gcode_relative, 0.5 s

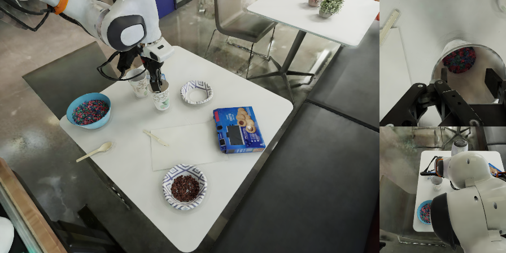R 656 49 121, 0 -3 -100, 74 67 -2, 54. Camera 313 -405 650, 43 37 -82, 64 -77 -1

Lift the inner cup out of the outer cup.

G91 G1 X-0.5 Y-0.3 Z0.2 A0.0 B0.2 C0.0 S54.6
